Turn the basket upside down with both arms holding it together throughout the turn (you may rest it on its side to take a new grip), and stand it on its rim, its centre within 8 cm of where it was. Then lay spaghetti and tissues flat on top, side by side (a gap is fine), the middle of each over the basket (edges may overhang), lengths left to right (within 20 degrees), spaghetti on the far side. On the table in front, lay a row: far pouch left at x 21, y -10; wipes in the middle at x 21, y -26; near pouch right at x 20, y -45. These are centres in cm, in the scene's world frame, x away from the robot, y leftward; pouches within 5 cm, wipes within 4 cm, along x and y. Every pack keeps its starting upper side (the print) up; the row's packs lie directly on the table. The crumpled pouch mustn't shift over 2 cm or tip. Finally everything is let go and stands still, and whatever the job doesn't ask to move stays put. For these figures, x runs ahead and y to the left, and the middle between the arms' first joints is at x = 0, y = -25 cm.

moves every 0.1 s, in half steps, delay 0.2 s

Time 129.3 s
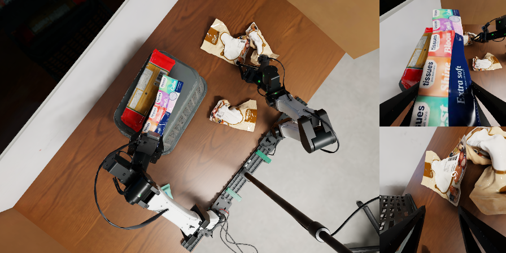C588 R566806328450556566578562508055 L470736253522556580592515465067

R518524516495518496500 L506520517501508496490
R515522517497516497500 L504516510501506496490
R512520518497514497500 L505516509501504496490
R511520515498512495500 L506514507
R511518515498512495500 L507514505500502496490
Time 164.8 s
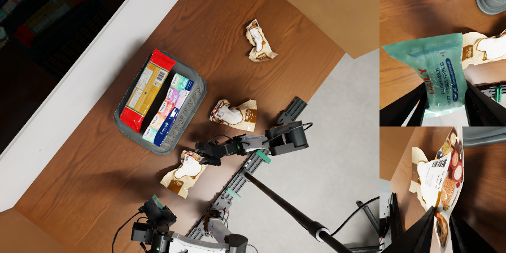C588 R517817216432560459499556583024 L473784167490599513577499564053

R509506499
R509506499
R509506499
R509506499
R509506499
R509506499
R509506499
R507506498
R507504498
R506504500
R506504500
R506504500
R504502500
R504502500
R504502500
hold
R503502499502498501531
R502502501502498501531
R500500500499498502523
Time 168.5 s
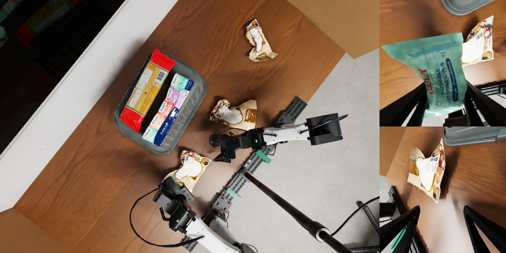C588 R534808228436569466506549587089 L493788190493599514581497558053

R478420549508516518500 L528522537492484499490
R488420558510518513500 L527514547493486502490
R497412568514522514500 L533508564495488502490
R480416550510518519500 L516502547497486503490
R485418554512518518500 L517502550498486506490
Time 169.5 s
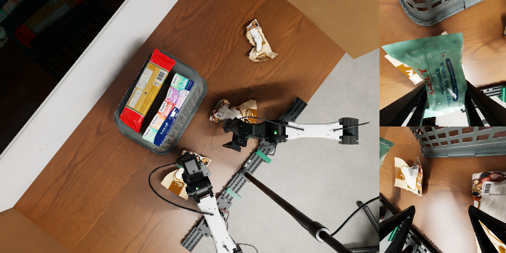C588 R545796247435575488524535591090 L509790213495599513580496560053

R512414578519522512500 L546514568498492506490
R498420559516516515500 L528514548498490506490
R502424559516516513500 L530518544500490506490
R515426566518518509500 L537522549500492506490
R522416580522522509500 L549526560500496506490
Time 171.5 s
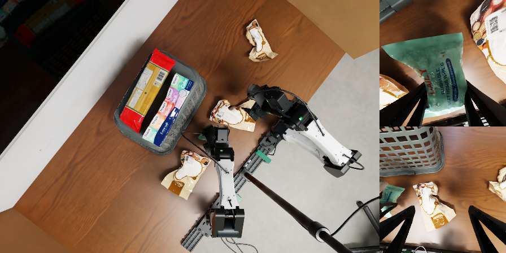C588 R566778284450580533556501583090 L531813240495598517586495552053

R504454527510508508500 L493546484493504508490
R502454527510508508500 L492544482491502507490
R496454520509506510500 L492538482491502507490
R495458517507506509500 L493532480491502507490
R496460516507506509500 L494530483491502507490
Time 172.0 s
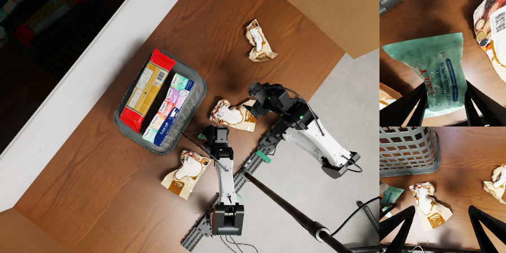C588 R567777287451580535557499582090 L531817240495598518586495551053

R496458516507506509500 L495528481491502507490
R496458516507506509500 L494528483491502507490
R495458517507506509500 L494528483491502507490
R493460517509506510500 L494528483491502507490
R493460517507506509500 L494526483491502507490
R496460516507506509500 L494526483491502507490
R495460517506506511500 L493522484493502506490
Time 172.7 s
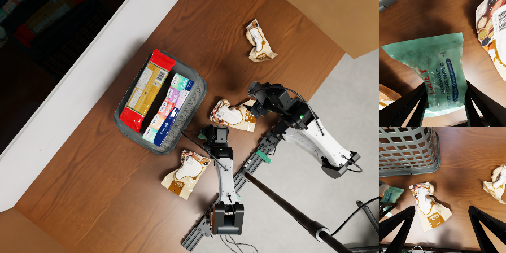C588 R567777287452580535557499582090 L531817240495598517586496551053

R496460516508506512500 L493518486493502506490
R494460515508506512500 L494518487493502506490
R494460515506506511500 L496516488496500505490
R494460515506506511500 L496516488496500505490
R494460515506506511500 L494516487496500505490
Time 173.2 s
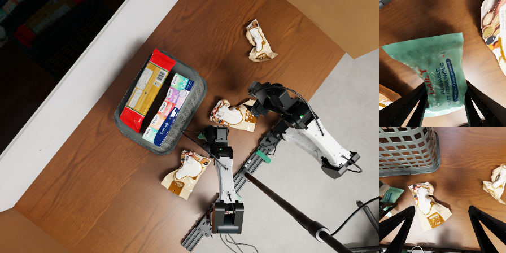C588 R567777287452580535557499582090 L531818239494599516586497550053

R494460515506506511500 L494514489496500505490
R494460515506506511500 L496514490496500505490
R494460515506506511500 L496514490496500505490
R494460515506506511500 L496514490496500505490
R494466510507504509500 L496514490496500505490
R495480507504502506500 L496514490496500505490
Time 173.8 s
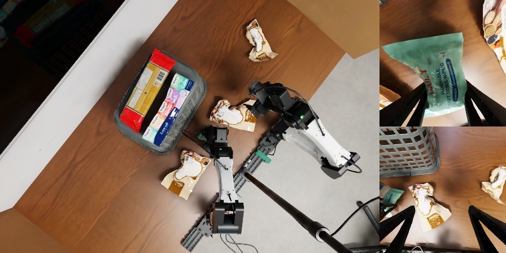C588 R567775288451579537558498581090 L531819239494599516586497550053

R497488503 L496512490496500505490
R497488503 L498508495
R497488503 L499504497
R497490503 L503504499
R497490503
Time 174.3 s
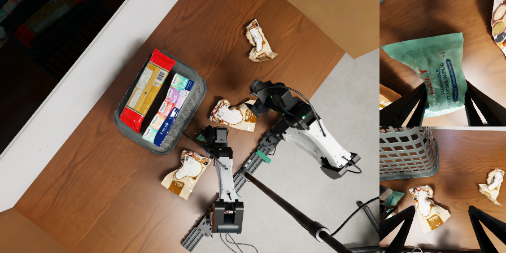C588 R567773288450578538558498581090 L530820238492599514586500550053

R497492503
R497492503 L503502499498502499520
R497492503 L503502499498502499520
R497492503 L503502499500502500516
R497492503
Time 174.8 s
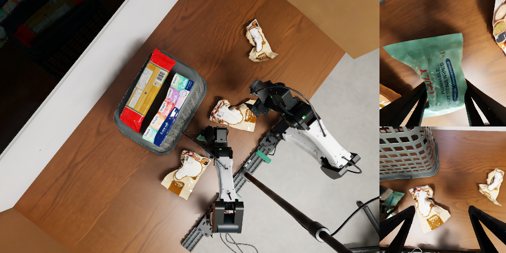C588 R567773288450578538558498581090 L529820238492599514586500550071

R497492501
R497494501
R497494501
R499496502
R500496500 L502482505503500499500
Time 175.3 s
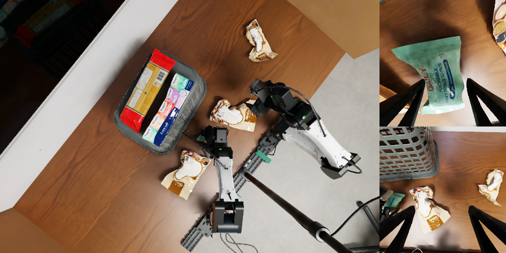C588 R567773289450577538559498581090 L530820238492599514586500550071

L504464512504500500500
L504440517509500499500
L506418528515500500500
L509386525520498499500
L510366517520498499500
L503358499525492503500
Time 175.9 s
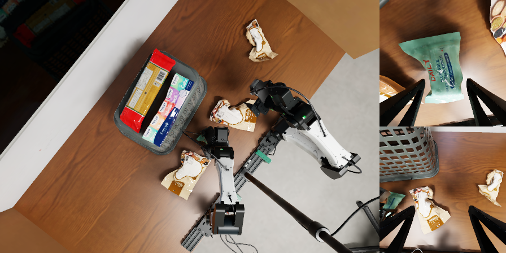C588 R567772289450577538559498581090 L530814236492599512587501549071

L493358486528488507500
L471388469527484508518
L454416465524484510518
L443442454518486509509
L434462439511486511500
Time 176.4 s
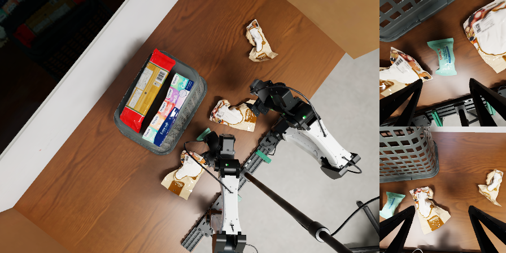C588 R567772289450577538559499581090 L529791232488596525586498551089

L433466437511488511500
L433464435513490511500
L453472456509494510500
L456474454507496509500
L450476448507496509500
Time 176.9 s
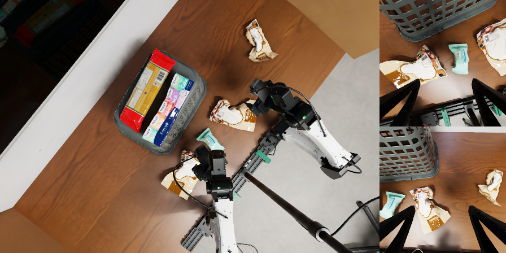C588 R567772289450577538559499581090 L517785220480593531581498559089

L440470433511494511500
L460474454510496508500
L462476455508498507500
L455478450508498507500
L446470440512496507500
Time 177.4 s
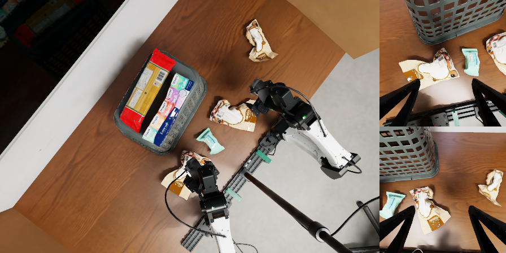C588 R567772289450577538559499581090 L508780211472589535578500562089

L469474460509502504500
L475482466507504503500
L476488469504504501500
L472484467506502502500
L478484474507504503500
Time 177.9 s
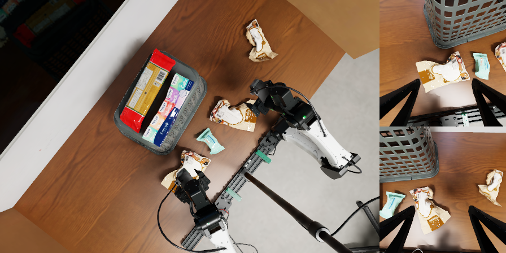C588 R567772289450577538559499581090 L497776201465586538574501567089

L484486481507506503500
L494488489506506500500
L497488492506506500500
L495488491506504500500
L493486491508502501500
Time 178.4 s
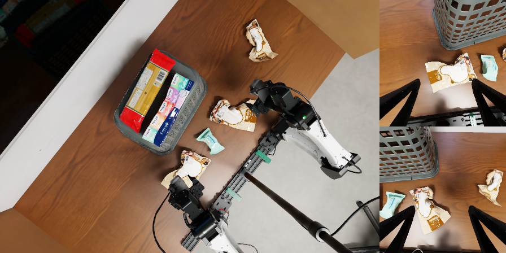C588 R567772289450577538559499581090 L493775197463585538574502567089

L493486491508502501500
L495486491508502501500
L494486493508502501500
L499486497508502501500
L502488501506502500500
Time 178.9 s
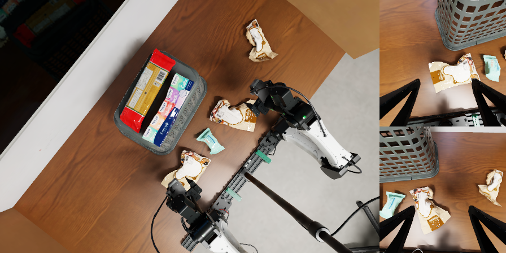C588 R567772289450577538559499581090 L490774194462584539574502567089

L504488501506502500500
L504488501506502500500
L504488501506500500500
L504488501507500498500
L504488501507500498500
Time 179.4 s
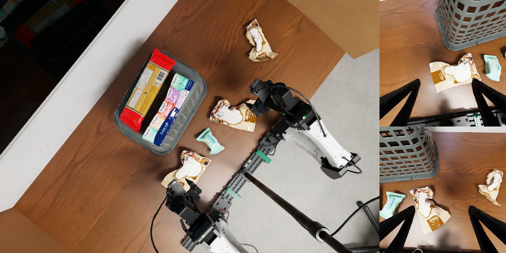C588 R567772289450577538559499581090 L490774194462584539574502567089

L503488503507500498500
L502488501506500500500
L502488501506500500500
L502488501506500500500
L502488501506500500500
L502488501506500500500
L501490503506500500500
L501492503
L501494503
L499494502
L499496502
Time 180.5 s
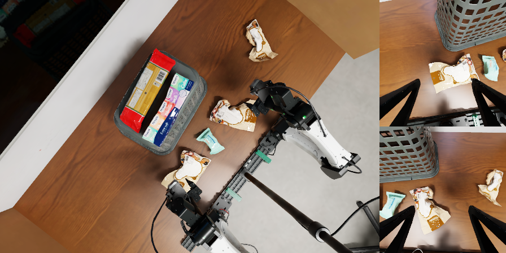C588 R567772289450577539559499581090 L491773194463583541574501567089

L499496502
L499494502
L499496502
L499496502
L499494502
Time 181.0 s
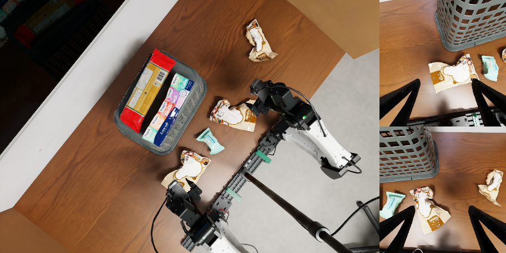C588 R567772289450577539559499581090 L491773194463583541574500567089

L499496502
L499496502
L499496502
L499496502
L499496502
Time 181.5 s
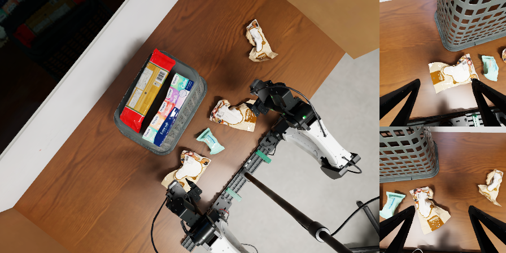C588 R567772289450577539559499581090 L491773194463583541574500567089

L499496502
L500496500
hold
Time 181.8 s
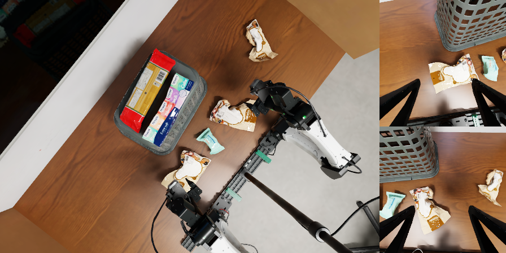C588 R567772289450577539559499581090 L491773194463583541575500567089

done
